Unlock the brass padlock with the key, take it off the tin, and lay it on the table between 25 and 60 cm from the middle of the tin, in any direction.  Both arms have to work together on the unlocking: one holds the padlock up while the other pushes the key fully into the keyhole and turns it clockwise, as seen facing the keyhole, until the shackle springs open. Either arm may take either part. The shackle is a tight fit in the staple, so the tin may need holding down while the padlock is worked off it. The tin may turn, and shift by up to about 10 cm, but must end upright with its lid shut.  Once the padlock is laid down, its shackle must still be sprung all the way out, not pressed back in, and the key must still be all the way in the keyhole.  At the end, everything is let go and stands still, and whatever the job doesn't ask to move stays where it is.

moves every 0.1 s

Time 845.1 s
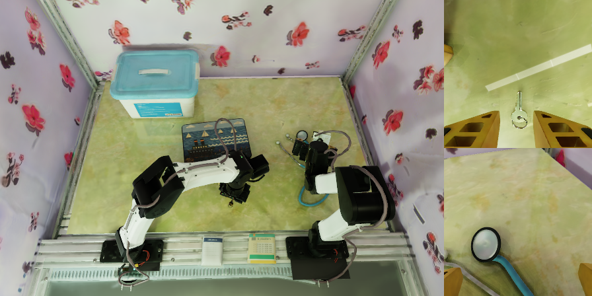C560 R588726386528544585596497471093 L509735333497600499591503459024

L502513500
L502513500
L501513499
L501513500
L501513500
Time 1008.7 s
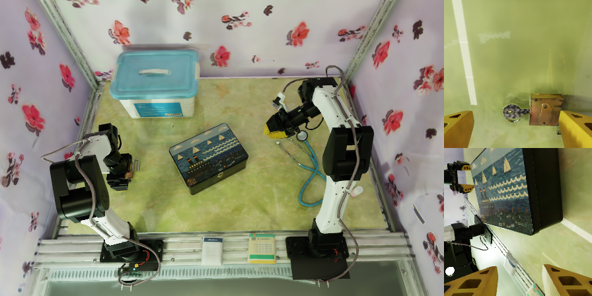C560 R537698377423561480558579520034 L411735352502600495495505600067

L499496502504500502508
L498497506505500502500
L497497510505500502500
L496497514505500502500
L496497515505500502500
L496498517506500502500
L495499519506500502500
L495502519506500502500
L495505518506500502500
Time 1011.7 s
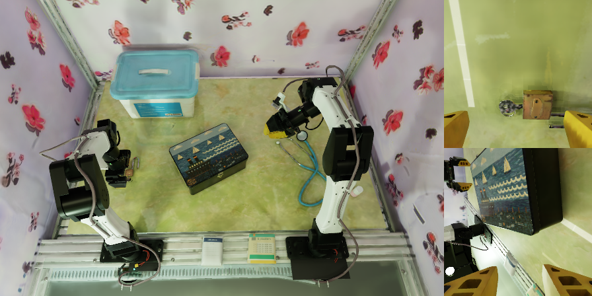C560 R537698377423561480558579520034 L410733355500600497495503600072

L498505513504500501500
L498507513505500501500
L498509511504500501500
L499509510504500501500
L499508510504500501500
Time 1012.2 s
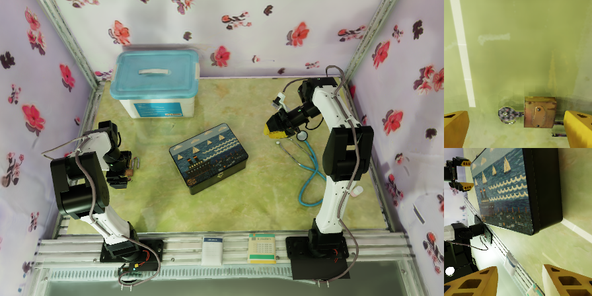C560 R537698377423561480558579520034 L410736355501600495495505600072

L499508509504500501500
L499507508504500501500
L499506508504500501500
L498504510505500501500
L498502511505500501500
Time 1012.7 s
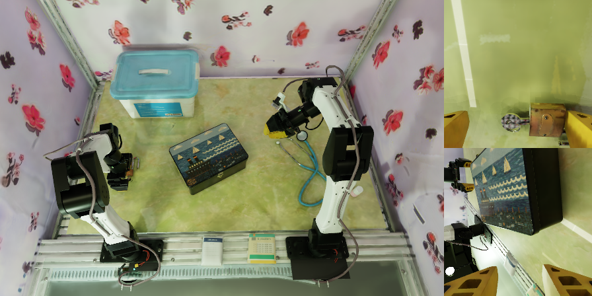C560 R537698377423561480558579520034 L410738354501600495495505600072

L498501511505500501500
L498501511504500501500
L498501511504500501500
L498501509504500501500
L499500507503500500500
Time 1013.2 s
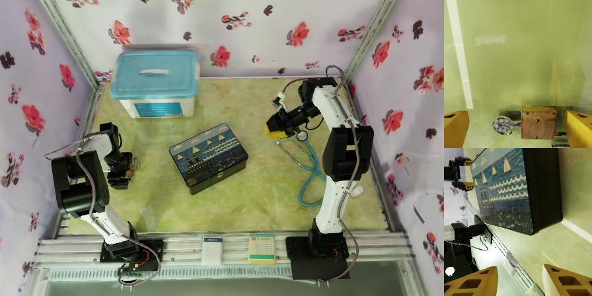C560 R537698377423561480558579520034 L410738356500600498495502600072

L500499505
L500499502
hold
hold
L502500501500500500495
L503500501500500500495
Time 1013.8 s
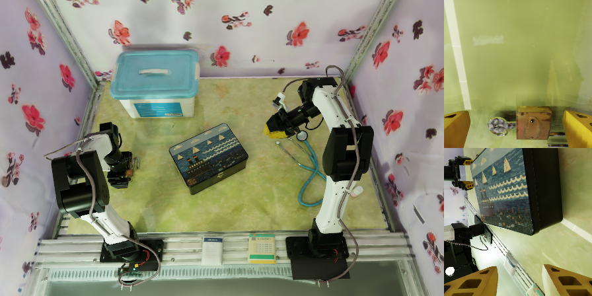C560 R537698377423561480558579520034 L410738357500600499495501600071

L503500501500500500494
L502500501500500500494
L501500501500499500494
L501500501500499500494
L501500501500499500494
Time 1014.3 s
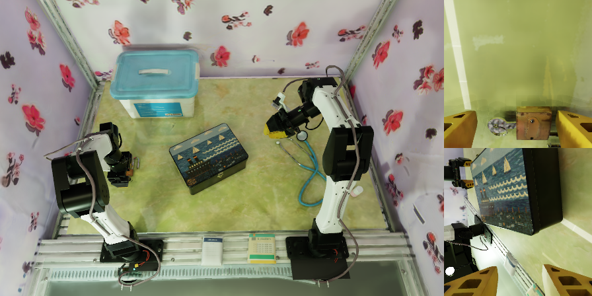C560 R537698377423561480558579520034 L410738357500600499495501600059

hold
hold
hold
hold
hold
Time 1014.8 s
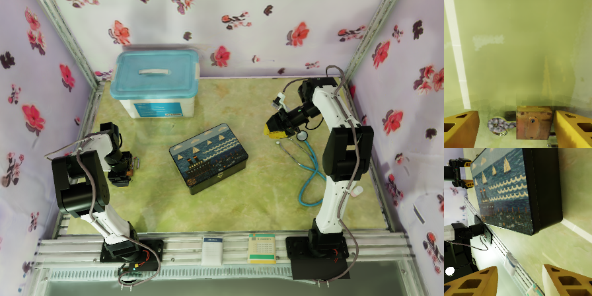C560 R537698377423561480558579520034 L410738357500600498494502600057

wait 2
L500499501500501500495
L500499501500501500495
L500499501501501500494
L500499501501500500494
L500499501501500500494
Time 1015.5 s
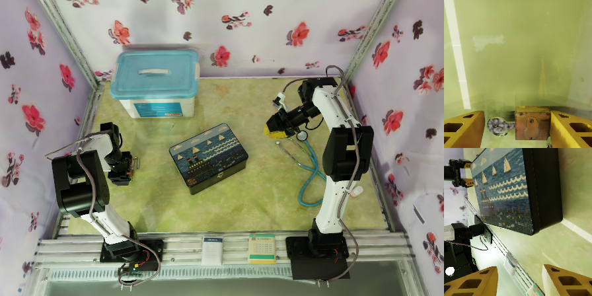C560 R537698377423561480558579520034 L410739357500600498494501600047

L500499500500500500494
L500499500500500500494
L500499500500500500494
L500499500500500500495
L500499500500500500507
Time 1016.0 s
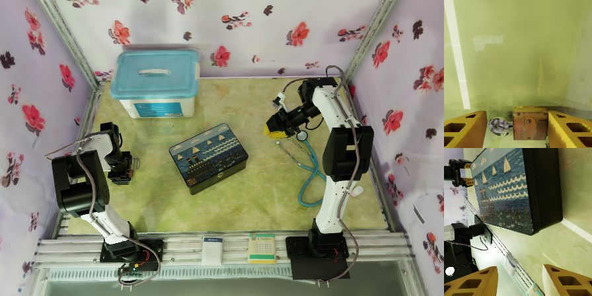C560 R537698377423561480558579520034 L410739357500600499494501600044

hold
hold
hold
hold
L500499500500500500518
L500499500500500500518
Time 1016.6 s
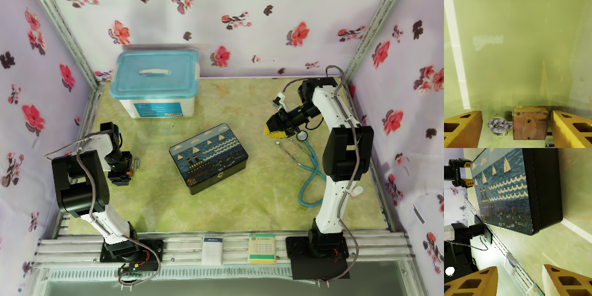C560 R537698377423561480558579520034 L410738357500600499494501600056

L500499499500500500523
L501499497499500500513
L501496495498501499507
L501493494
L502485492497500499500
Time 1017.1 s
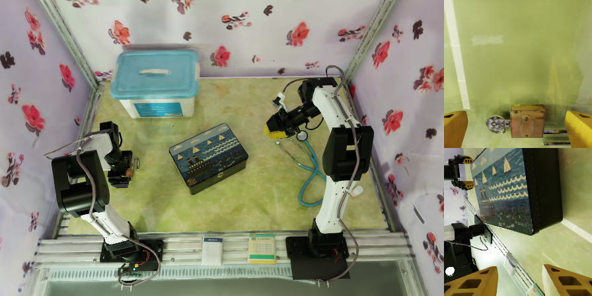C560 R537698377423561480558579520034 L410738357500600499494501600075

L503478490496500499500
L502466490497500499500
L502458490
L502454491
L502454490497500499500
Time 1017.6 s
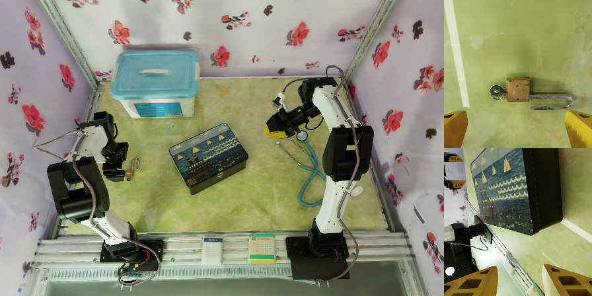C560 R537698377423561480558579520034 L409724359499600501494499600075

L502462490497500499500
L502469489497500499500
L502481488497500499500
L502489488497500499500
L502495488
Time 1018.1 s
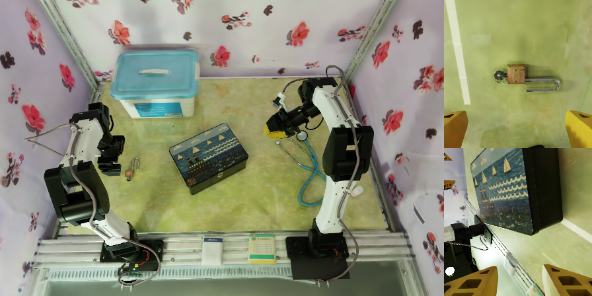C560 R537698377423561480558579520034 L409716359499600500494500600075

L502495491
L501495492
L501495493
L501496494
L501498496
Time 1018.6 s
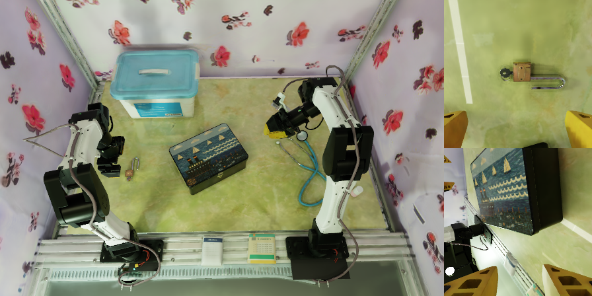C560 R537698377423561480558579520034 L410714358500600499494501600075

L500500498
hold
hold
hold
hold
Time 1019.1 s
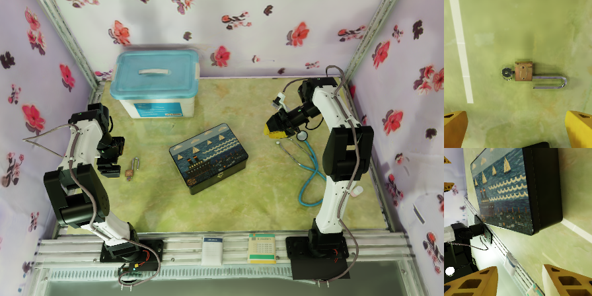C560 R537698377423561480558579520034 L410714357500600499495501600075

hold
hold
hold
hold
hold
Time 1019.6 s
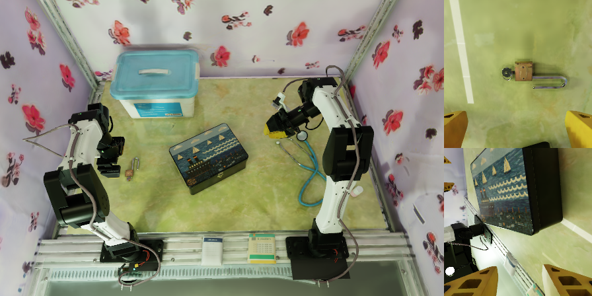C560 R537698377423561480558579520034 L410714357500600499495501600075

hold
hold
hold
hold
hold
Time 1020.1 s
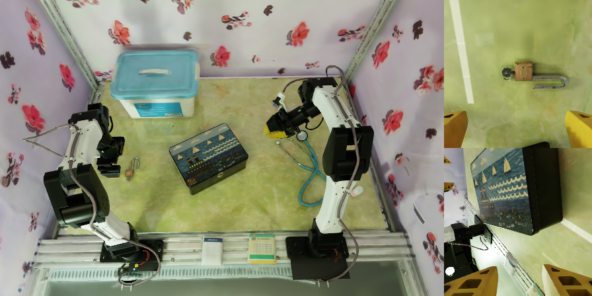C560 R537698377423561480558579520034 L410714357500600499495501600075

done
